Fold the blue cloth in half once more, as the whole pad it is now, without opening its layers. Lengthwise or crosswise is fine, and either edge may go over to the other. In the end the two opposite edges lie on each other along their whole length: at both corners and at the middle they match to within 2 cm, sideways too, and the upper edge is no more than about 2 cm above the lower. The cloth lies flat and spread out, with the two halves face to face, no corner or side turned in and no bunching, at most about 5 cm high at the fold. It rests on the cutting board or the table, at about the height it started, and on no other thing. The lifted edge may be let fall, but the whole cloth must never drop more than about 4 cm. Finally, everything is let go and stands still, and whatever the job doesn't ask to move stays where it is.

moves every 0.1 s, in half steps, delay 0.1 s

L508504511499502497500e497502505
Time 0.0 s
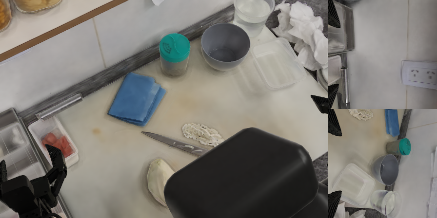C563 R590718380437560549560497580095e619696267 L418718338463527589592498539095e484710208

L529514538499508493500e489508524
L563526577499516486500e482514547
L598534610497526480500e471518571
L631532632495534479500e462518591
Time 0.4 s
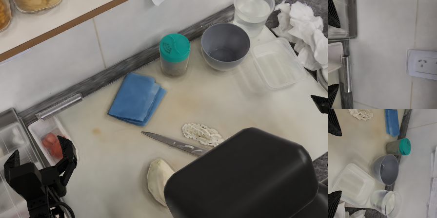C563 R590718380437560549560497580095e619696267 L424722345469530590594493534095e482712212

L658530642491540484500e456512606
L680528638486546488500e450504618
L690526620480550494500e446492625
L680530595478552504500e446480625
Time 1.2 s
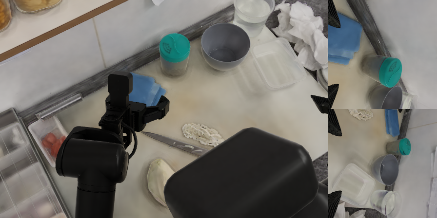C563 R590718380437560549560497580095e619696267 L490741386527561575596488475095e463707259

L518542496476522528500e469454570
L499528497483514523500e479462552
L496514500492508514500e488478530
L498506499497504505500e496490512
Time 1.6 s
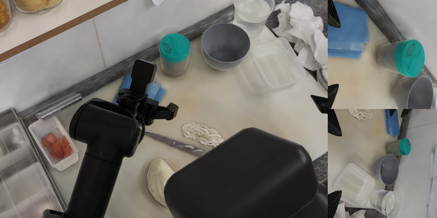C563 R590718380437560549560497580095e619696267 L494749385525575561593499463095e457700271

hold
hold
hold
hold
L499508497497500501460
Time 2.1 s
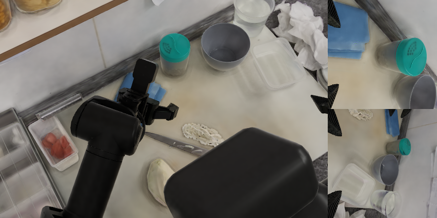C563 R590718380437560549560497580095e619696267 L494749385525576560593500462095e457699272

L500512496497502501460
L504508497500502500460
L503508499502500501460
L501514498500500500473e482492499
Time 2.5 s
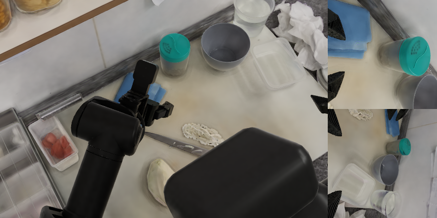C563 R590718380437560549560497580095e619696267 L494751385525577559592500461055e456699272

L504512497498502499483e478488504
L493510501501500503493
L501508503
L504510497
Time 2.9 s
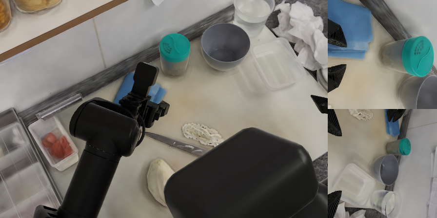C563 R590718380437560549560497580095e619696267 L494753385524577559592501461034e454698272

L501512498498502499500e485490503
L501514498e482488504
L493508501
L500508500
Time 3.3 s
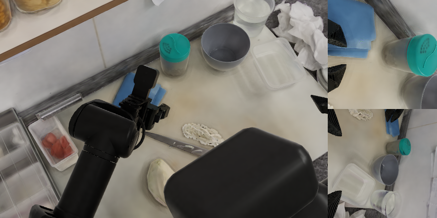C563 R590718380437560549560497580095e619696267 L494756384525577559592500461034e452697272

L504510502
L502512501
L503512499
L503512499e488492501
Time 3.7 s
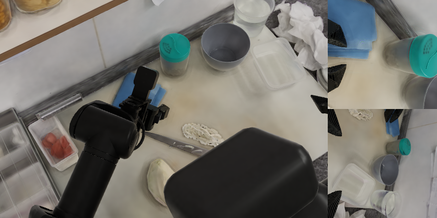C563 R590718380437560549560497580095e619696267 L494757385525577559592500461034e452696272

L502516496e487492502
L500500500
L500500500
hold
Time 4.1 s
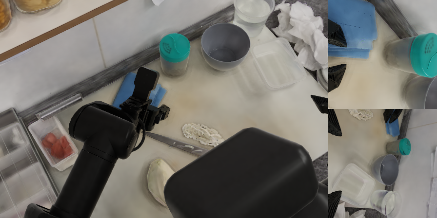C563 R590718380437560549560497580095e619696267 L494758385525577559592500460034e450695273

hold
hold
L503498499503500499467
L505496498503500499467
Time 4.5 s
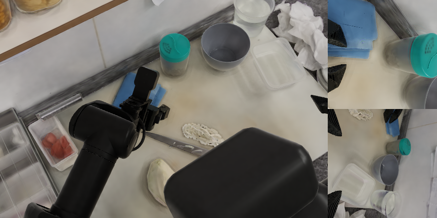C563 R590718380437560549560497580095e619696267 L494758385525577559592500461029e450695273

L507498495501500498477
L502500496500500500493
L501500498500500500493
L501500498500500500493
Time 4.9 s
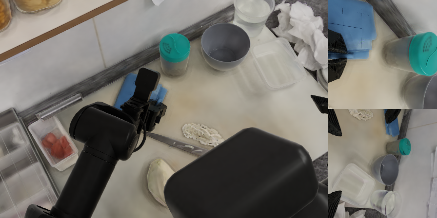C563 R590718380437560549560497580095e619696267 L495758385525576560592501460009e450696272

hold
L501484498
L504468497498500499493
L497456505
L489450512
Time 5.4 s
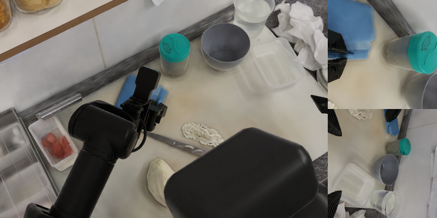C563 R590718380437560549560497580095e619696267 L495755383525577559592500460009e450695273

L477452517
L466454520e469468515
L475470514e475476512
L484488509
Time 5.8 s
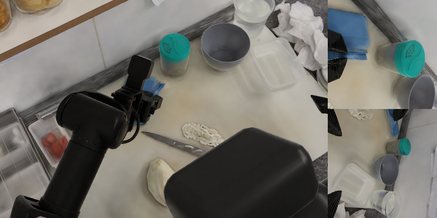C563 R590718380437560549560497580095e619696267 L491747386526576559592499460009e447691275

hold
hold
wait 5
L477488513
L453478524
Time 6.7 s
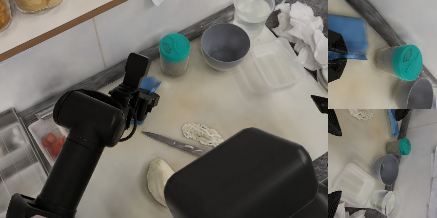C563 R590718380437560549560497580095e619696267 L490746386526576559592499460009e445690276

L432486534
L436500529
L458508514
L467514510
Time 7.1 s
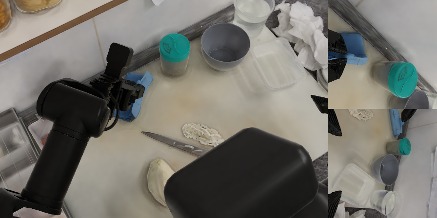C563 R590718380437560549560497580095e619696267 L480743392527576560592499460009e441685278

L468524508
L467526507
L472528501e490488501
L487526495e490490501
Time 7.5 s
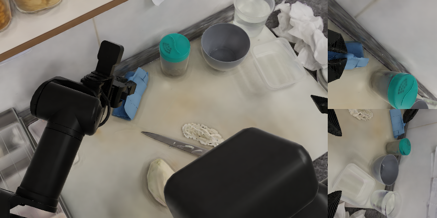C563 R590718380437560549560497580095e619696267 L474745395526575561592500461009e440683278

L492526493
L497526494
L493520496
L493520496
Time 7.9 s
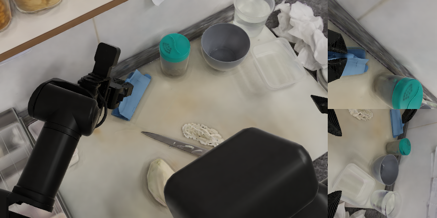C563 R590718380437560549560497580095e619696267 L472748396526575560592500460009e439682279

L493524496
L494522494
L497520489
L499520488
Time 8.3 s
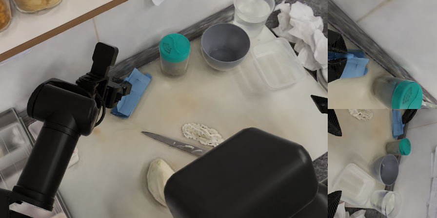C563 R590718380437560549560497580095e619696267 L471749397526575561592500460009e440682279

L499518488
L499518488
L499520488
L499520488
L499518488
L500518487
L500520487
L498506495
L498494504
L499494502
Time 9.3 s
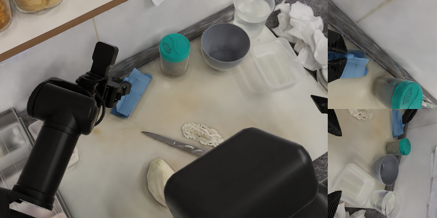C563 R590718380437560549560497580095e619696267 L471748397526575560592500460009e440682280

L500498500
hold
hold
hold
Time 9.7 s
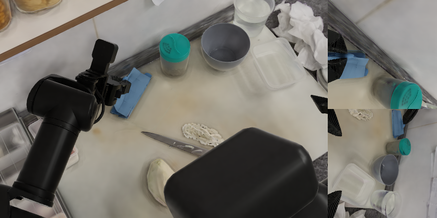C563 R590718380437560549560497580095e619696267 L471748397526576560592500460009e440681281

hold
hold
hold
hold
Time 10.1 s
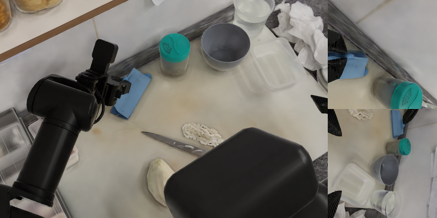C563 R590718380437560549560497580095e619696267 L471748397526576559592500460009e440681281

L500500500500500500540
L500498500500500500540
L499488497500500500540
L497478494500500500540
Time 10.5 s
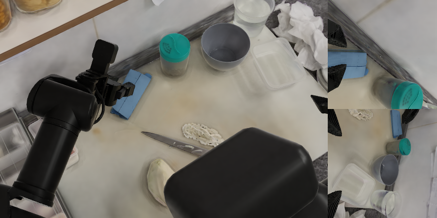C563 R590718380437560549560497580095e619696267 L471748397526577559592500460039e440680280

L491446488502500501540
L485420481503500499539
L484396480503500499525
L479388475502498501513
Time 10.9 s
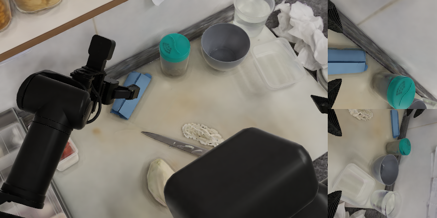C563 R590718380437560549560497580095e619696267 L470738392526577558592499460086e436678279

L483390482
L483402484
L489444492e480476496
L493478501e487486495
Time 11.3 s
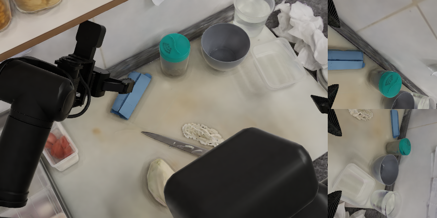C563 R590718380437560549560497580095e619696267 L468719388526577559592499460096e431673278

L495500502
hold
hold
hold
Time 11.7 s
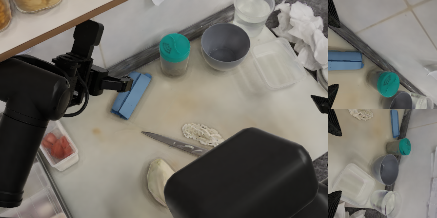C563 R590718380437560549560497580095e619696267 L467718388526577559592500461096e430672277

hold
hold
hold
hold
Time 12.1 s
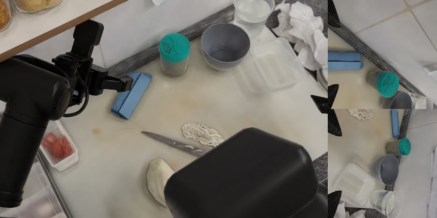C563 R590718380437560549560497580095e619696267 L467718388526577559592500461096e430672277

hold
hold
hold
hold
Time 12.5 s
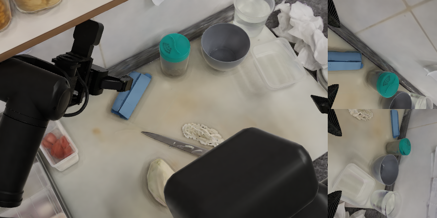C563 R590718380437560549560497580095e619696267 L467718388525577559592500461096e430672277

hold
hold
hold
hold
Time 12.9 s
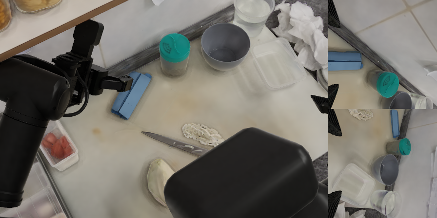C563 R590718380437560549560497580095e619696267 L467717388525576559592500461096e430672277

done
